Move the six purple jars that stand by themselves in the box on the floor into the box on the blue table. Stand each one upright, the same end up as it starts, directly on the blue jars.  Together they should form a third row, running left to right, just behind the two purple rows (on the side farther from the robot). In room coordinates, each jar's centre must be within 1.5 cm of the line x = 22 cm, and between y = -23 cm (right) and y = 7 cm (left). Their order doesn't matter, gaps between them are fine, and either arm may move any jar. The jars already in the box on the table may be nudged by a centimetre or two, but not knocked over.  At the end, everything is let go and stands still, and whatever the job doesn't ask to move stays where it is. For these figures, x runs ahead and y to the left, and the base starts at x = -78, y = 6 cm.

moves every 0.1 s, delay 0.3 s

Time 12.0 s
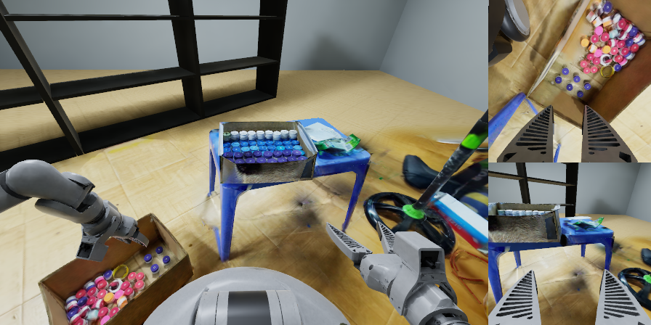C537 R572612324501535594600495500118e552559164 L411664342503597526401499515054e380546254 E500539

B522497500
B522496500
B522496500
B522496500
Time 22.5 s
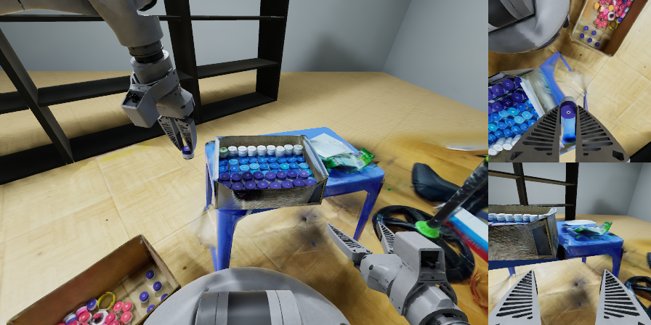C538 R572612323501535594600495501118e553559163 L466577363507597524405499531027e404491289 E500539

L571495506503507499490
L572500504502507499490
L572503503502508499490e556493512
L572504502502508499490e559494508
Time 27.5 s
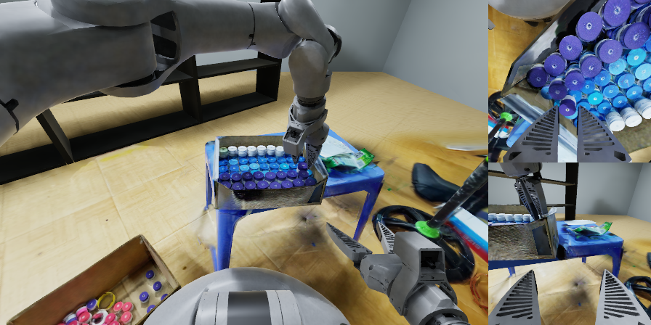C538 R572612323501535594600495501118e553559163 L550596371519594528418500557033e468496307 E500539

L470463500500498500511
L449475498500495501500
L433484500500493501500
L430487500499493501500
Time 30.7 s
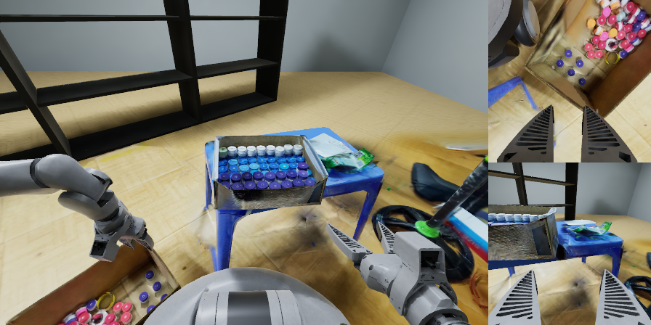C538 R572612323501535594600495501118e553559163 L414670337500598518400499507053e383525273 E500539

L483556480503501499500
L488551484504502500500e506531506
L493546488504503500500e508531506
L495546485503502499500
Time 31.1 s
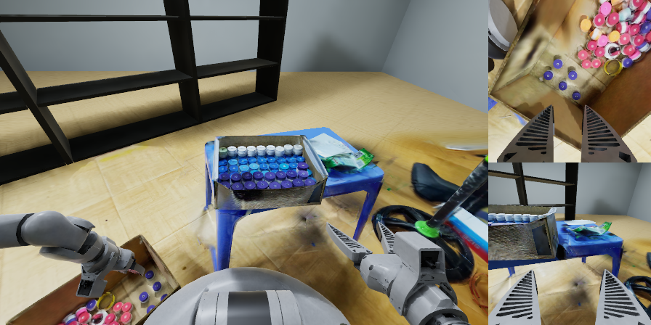C538 R572612323501535594600495501118e553559163 L405692327502597523400500509053e382534270 E500539

L498540491503502499500
L499535495503502499500
L501529495502502500500
L501525495502502500500
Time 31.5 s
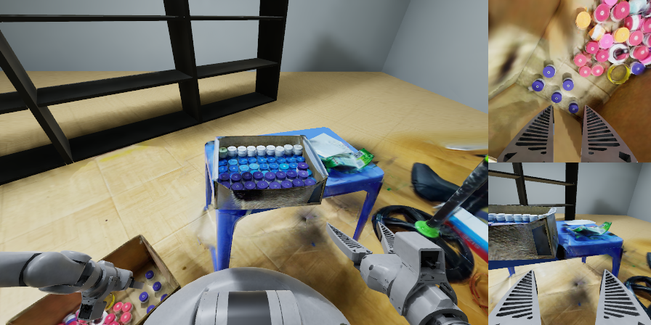C538 R572612323501535594600495501118e553559163 L401710323503596529401499511053e385546273 E500539

L503520498
L502516499502501499500
L503508501
L502503499
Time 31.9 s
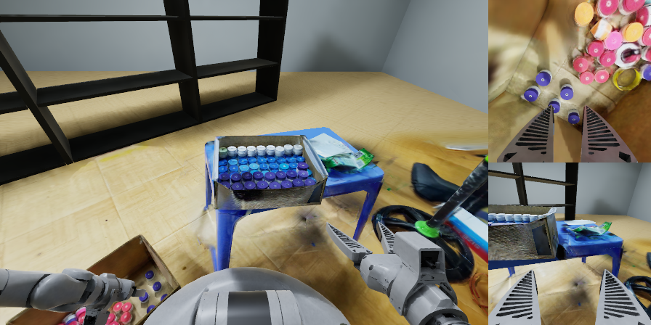C538 R572612323501535594600495501118e553559163 L400721322503595533401499513053e390555275 E500539

L502500501
L502500502
L502500502
L502500502
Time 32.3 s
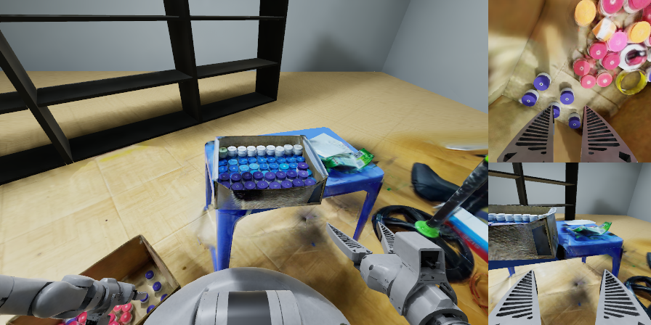C538 R572612323501535594600495501118e553559163 L401724321504594534401499514053e391559276 E500539

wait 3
L500505501
L500510502
L501517501
L502521501
L502521499
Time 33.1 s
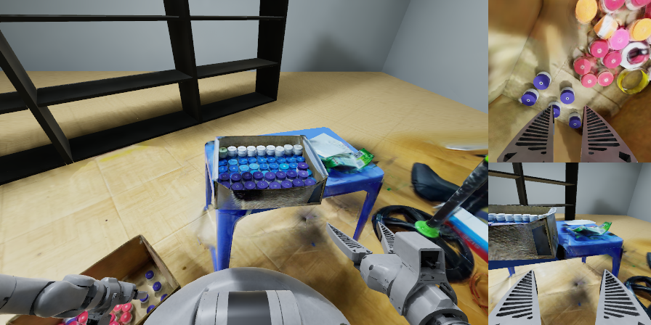C538 R572612323501535594600495501118e553559163 L401725322504594534401499514053e393560276 E500539

L502520498
L501515498
L501511498
L501506499
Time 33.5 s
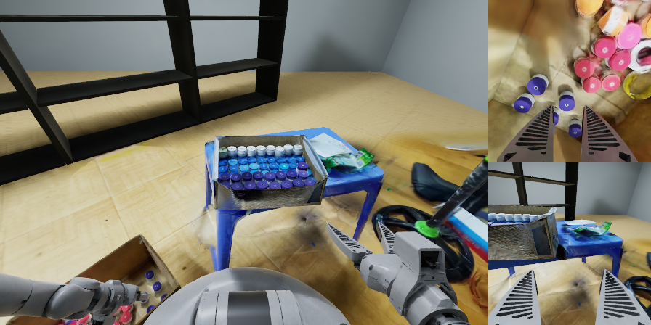C538 R572612323501535594600495501118e553559163 L401732323504594534401499514053e397567278 E500539

L501502499
hold
hold
hold
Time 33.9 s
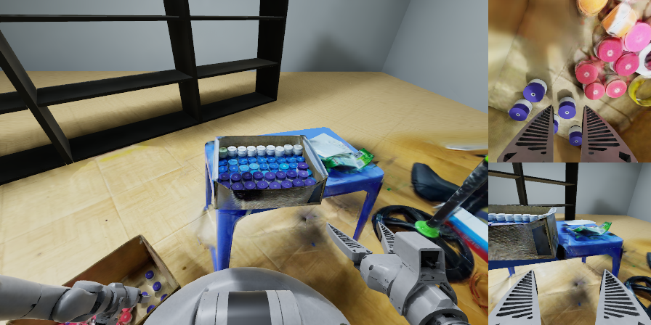C538 R572612323501535594600495501118e553559163 L401736323504594534401499514053e401571278 E500539

L500500500499500500460
L500500500499500500460
L500500501500500500466
L500500500500500500473
L500496500500500500473
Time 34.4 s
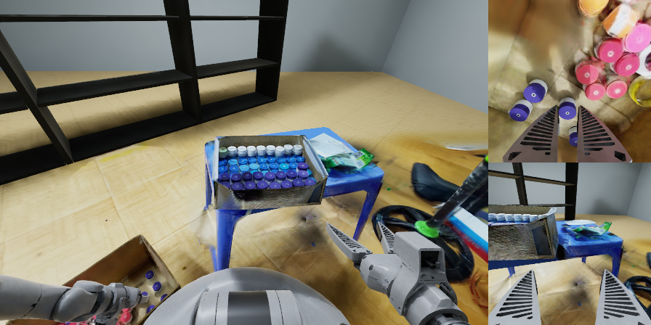C538 R572612323501535594600495501118e553559163 L401736322504594534401500514031e401571278 E500539

L500492500499500500473
L498487500
L497483499498500501490
L497477499497499501490
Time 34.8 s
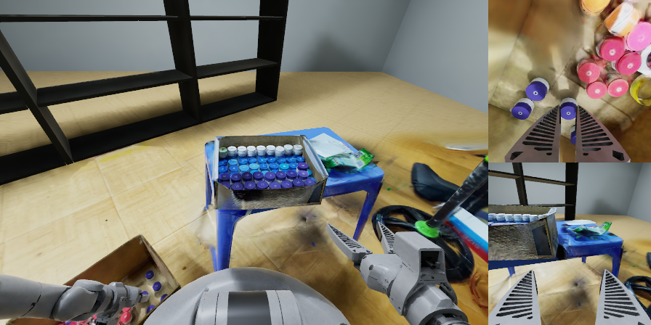C538 R572612323501535594600495501118e553559163 L402735323505594534401500514027e400569278 E500539

L498472501
L499464503497499502490
L499458503496499502490
L502450508497499501490
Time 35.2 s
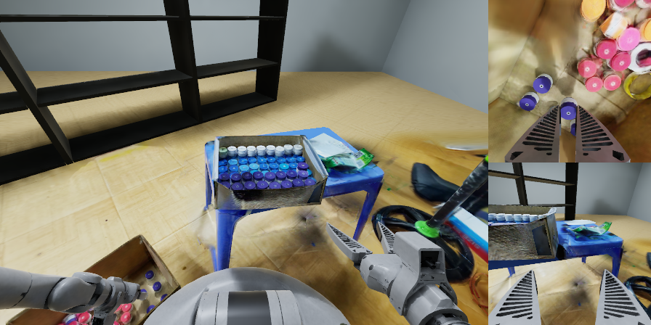C538 R572612323501535594600495501118e553559163 L402728323504595531401501512027e395561278 E500539

L501446508497498501490
L504444510496498501490
L507444512496497501490
L513439518497497501490
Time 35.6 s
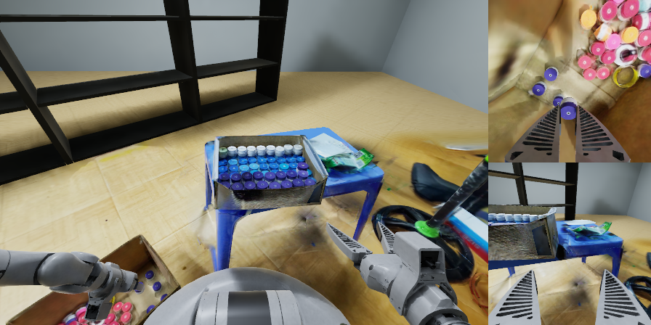C538 R572612323501535594600495501118e553559163 L404711323503597526401500511027e387547275 E500539

L516436520497497501490
L521437525497498500490
L525440528498498500490
L529443531499498501490e504485510
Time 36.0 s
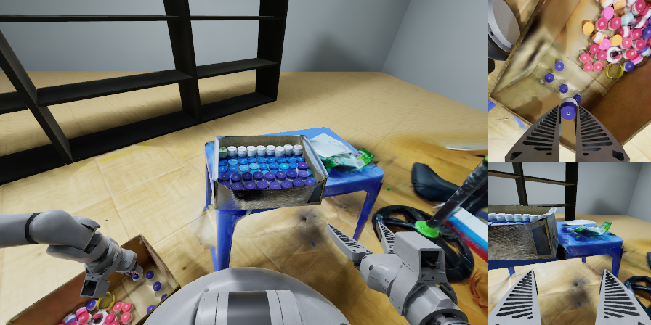C538 R572612323501535594600495501118e553559163 L408688327501598519400499506027e383533271 E500539

L533445533499499501490e507488515
L532450524498499500490
L528449522
L525441526501499501490
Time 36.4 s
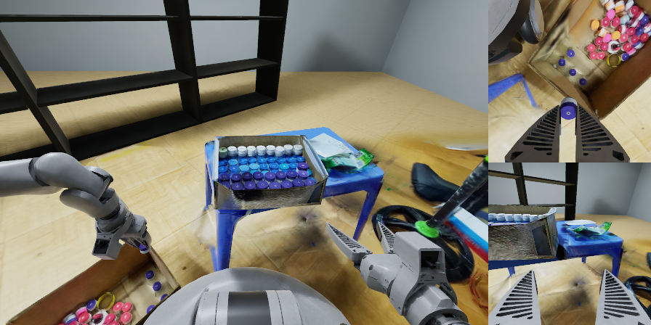C538 R572612323501535594600495501118e553559163 L418663340500599517400500501027e383525273 E500539

L523438526
L521435524503500501490
L519434521503500501490
L518433518503500501490
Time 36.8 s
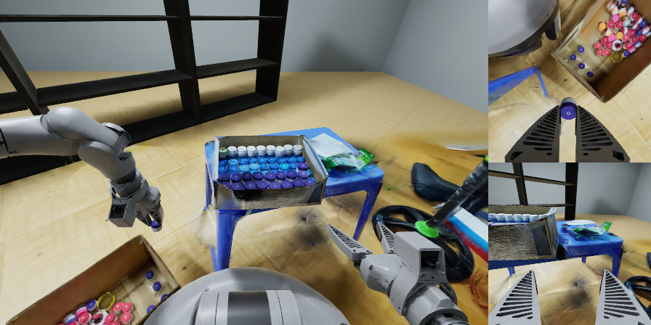C538 R572612323501535594600495501118e553559163 L430642348500599514400500499027e386518278 E500539

L516432517504500501490
L517432516504500501490
L519432515504500500490
L528436515505500500490
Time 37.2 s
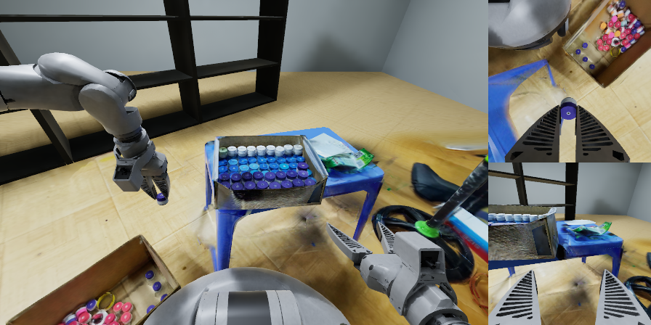C538 R572612323501535594600495501118e553559163 L438616355499599516400500498027e390508281 E500539

L535440515505500501490
L545447514505500501490
L552453514505500501490
L559468510504500502490e543465514
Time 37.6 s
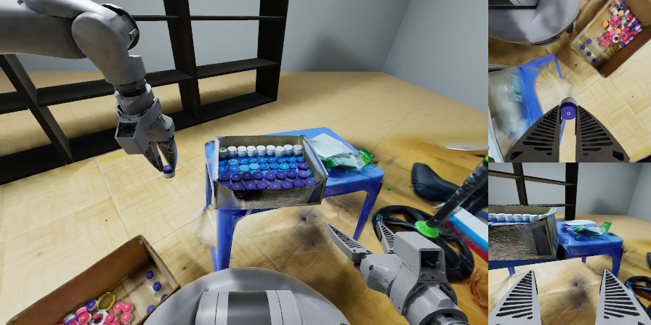C538 R572612323501535594600495501118e553559163 L448592359500598520400501497027e395496283 E500539

L563478509504500502490e548470515
L567487507504500501490
L567495506503500501490
L569501505503501500490
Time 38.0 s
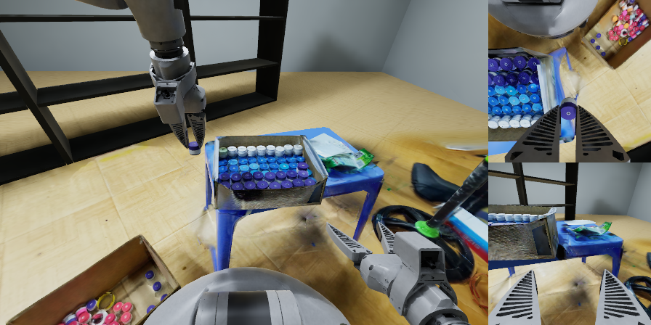C538 R572612323501535594600495501118e553559163 L471576364499597525400500497027e410482288 E500539

L570506503
L569508502502501501490e563494509
L568510502e566496505
L560508503503501501490
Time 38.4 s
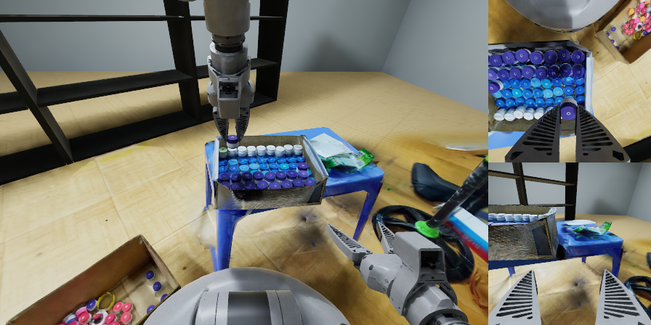C538 R572612323501535594600495501118e553559163 L498573368499595530400500496027e430476295 E500539

L554509503
L546512501
L538513500501500501490e544506494
L526514499e536502490
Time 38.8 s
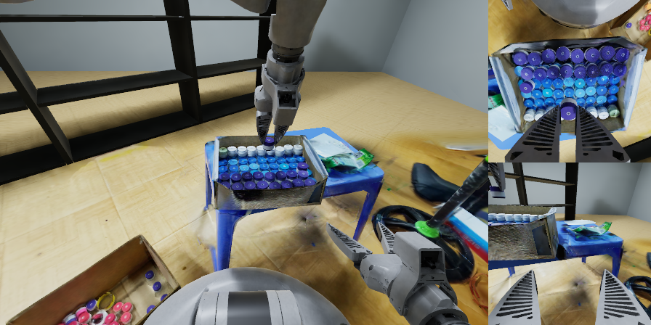C538 R572612323501535594600495501118e553559163 L523576370499595533400500497027e453476298 E500539

L519511502
L509506502
L502503501
L499501501
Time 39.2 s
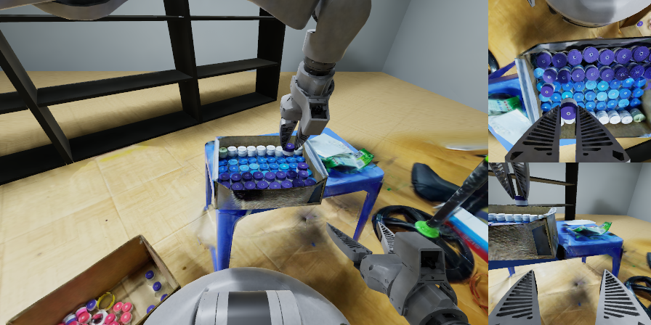C538 R572612323501535594600495501118e553559163 L537581370499594533400500497027e468479297 E500539

L499501501
L499501501
L498501501
L498501501
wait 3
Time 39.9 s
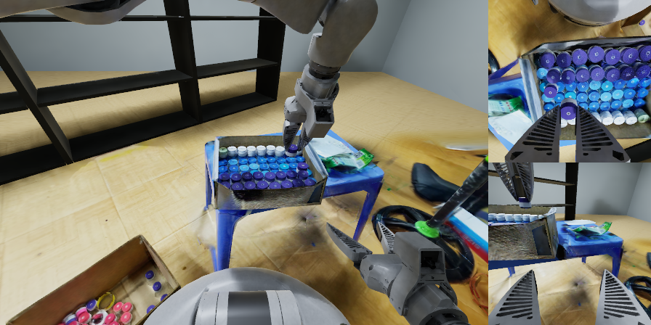C538 R572612323501535594600495501118e553559163 L539582370498594534400499497027e470480297 E500539

L500507500
L500512500
L499519499
L499522499e507499496
L499524499e509500496
L503520498
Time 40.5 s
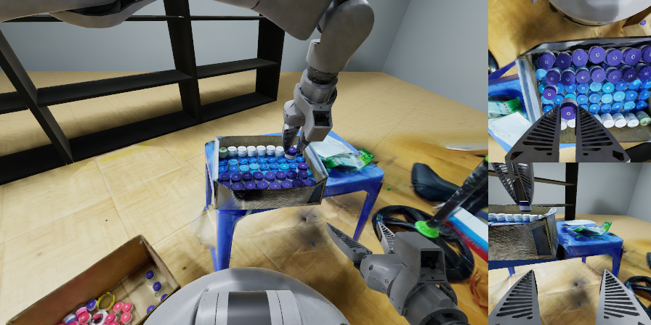C538 R572612323501535594600495501118e553559163 L538585371498594534400499497027e471481298 E500539

L502519498
L500518499
L500513499
L501509499
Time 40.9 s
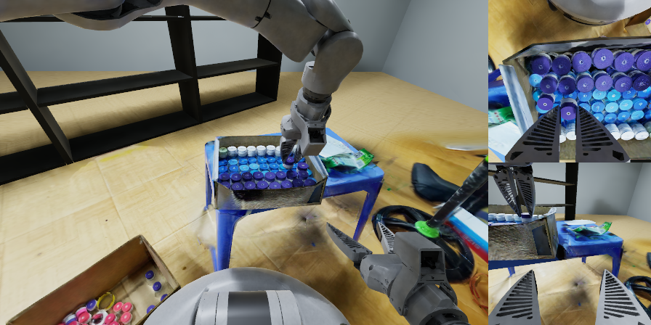C538 R572612323501535594600495501118e553559163 L538595370498594534400500497027e473482298 E500539

L501505499
L500502500
hold
hold
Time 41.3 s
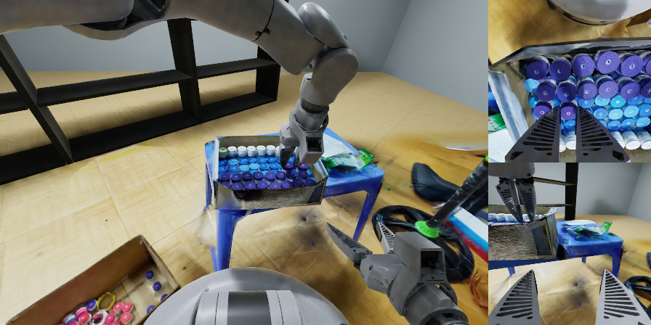C538 R572612323501535594600495501118e553559163 L538599370498594533400499497027e474484298 E500539

L500500500501500500514
L500500500501500500509
L500500500500500500507
hold
hold
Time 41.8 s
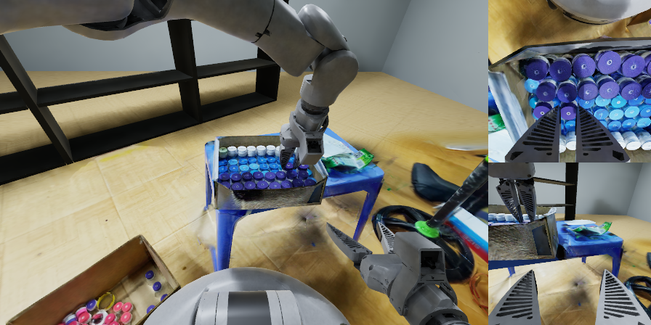C538 R572612323501535594600495501118e553559163 L538600370498594534400499497031e474484298 E500539

hold
L500494499
L500488499
L500477499
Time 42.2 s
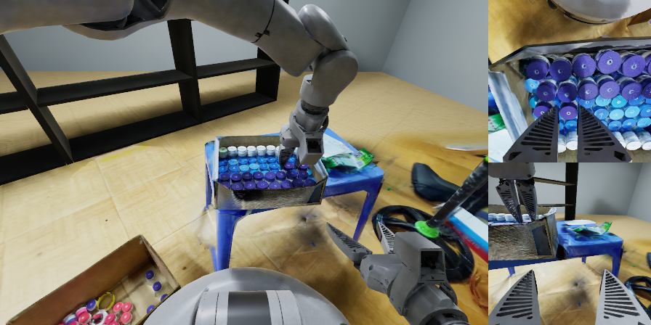C538 R572612323501535594600495501118e553559163 L538599370499594534400500497034e474484298 E500539

L500469500
L497460501500500499521
L494454501500500499521
L471462500500499500511e478474487
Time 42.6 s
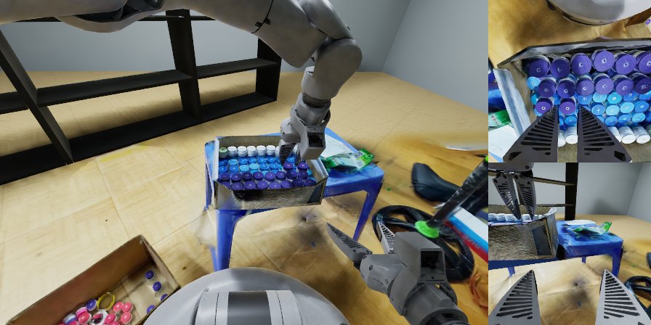C538 R572612323501535594600495501118e553559163 L538594370498594534400499497034e473482297 E500539

L451473499499499500500e464470487
L438481498498500499500
L435484496
L432488497498500499500
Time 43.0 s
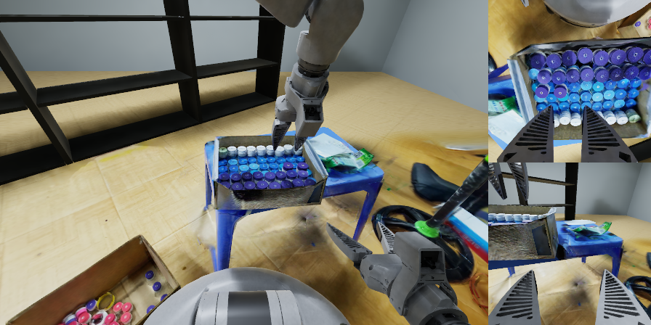C538 R572612323501535594600495501118e553559163 L530580370498594533400499497053e466474293 E500539

L434489496
L434491496498500499500
L434492496
L434498496498500499500
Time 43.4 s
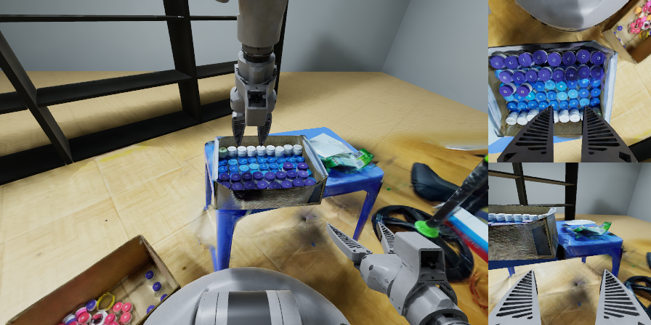C538 R572612323501535594600495501118e553559163 L503576367498595530400499497053e445466289 E500539

L435503494497500499500
L438513493497501499500
L440520492497501499500
L446532490497501499500
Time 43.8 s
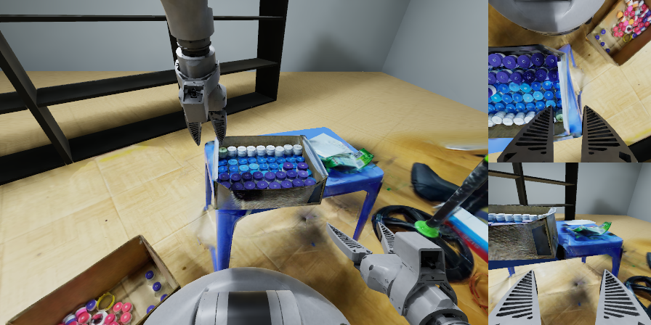C538 R572612323501535594600495501118e553559163 L475575365498596527400498497053e426466283 E500539

L452541489497501498500
L463552487496502498500
L470559487496502499500
L479564486496503499500e476539509
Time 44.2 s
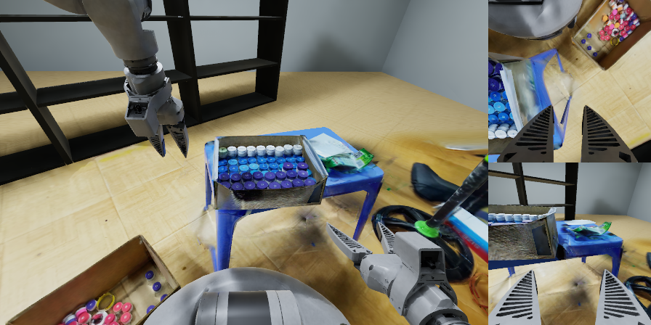C538 R572612323501535594600495501118e553559163 L450586362498597524400498499053e410473279 E500539

L484567485496503499500e479541510
L486570481496503499500
L487568480497504499500
L486566477497506499500
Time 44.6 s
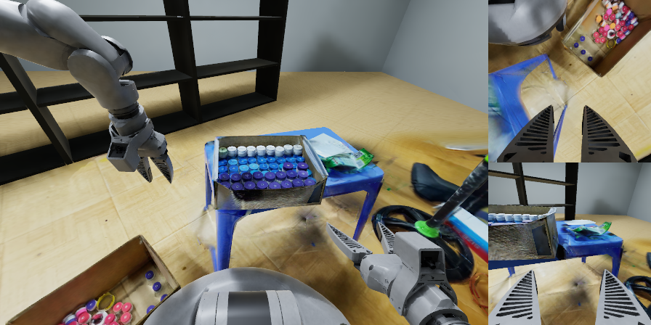C538 R572612323501535594600495501118e553559163 L438609358499598520400498503053e400486281 E500539

L485565474497507499500
L484563470498509499500e483538495
L483561467498510500500e482538490
L483559459498511499500
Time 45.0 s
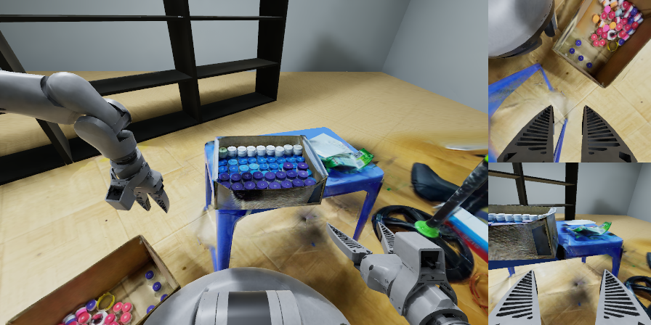C538 R572612323501535594600495501118e553559163 L431635351501599517401499511053e394500283 E500539

L482557456498513499500
L483551456499514498500
L485545459501514498500
L488544463501514498500
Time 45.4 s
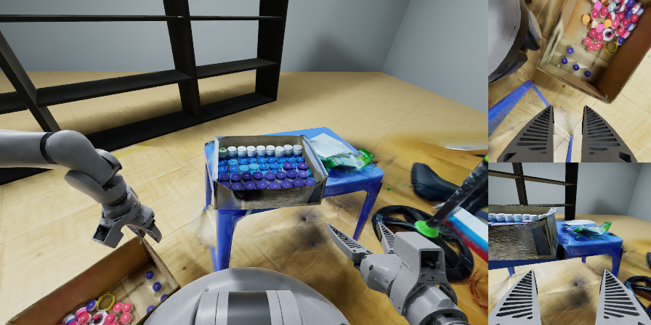C538 R572612323501535594600495501118e553559163 L424659338503599516404498528053e387513279 E500539

L490544468502515497500
L489546473502515497500
L490548475502514497500e505521511
L492546480503514498500e510523518
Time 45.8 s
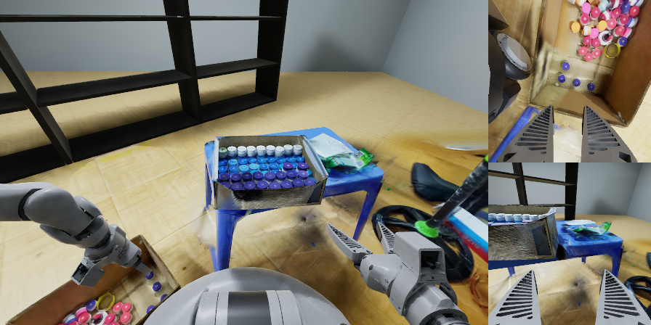C538 R572612323501535594600495501118e553559163 L417678323508598517413499549053e383523272 E500539

L495541487503514497500
L497540488502513497500
L496540487502512497500
L499537490502511497500
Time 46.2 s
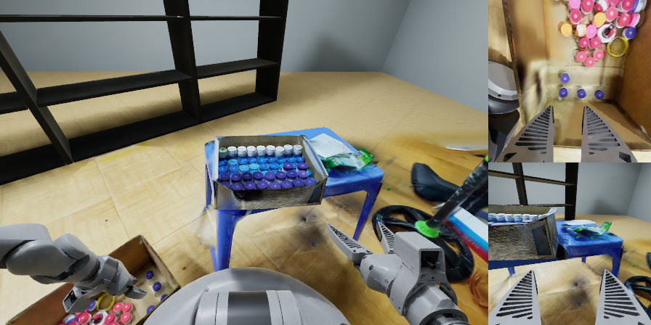C538 R572612323501535594600495501118e553559163 L414696315515597519425499566053e385532275 E500539

L499536490501510497500
L501531493501509497500
L501527493501508498500
L502521495501507498500
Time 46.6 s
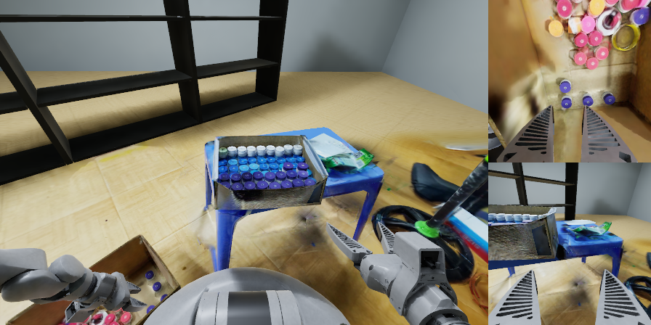C538 R572612323501535594600495501118e553559163 L412711312522596520436499577053e390544281 E500539

L503516496500505498500
L502512498500504498500
L502509499501503499500
L502505500
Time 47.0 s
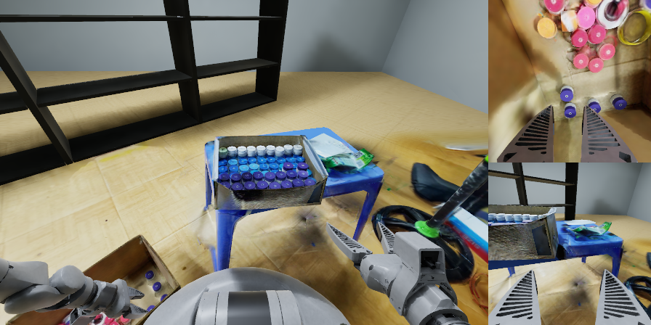C538 R572612323501535594600495501118e553559163 L412720310527595519444499583053e395555284 E500539

L502502502
L501500504
L501499503
L501499504
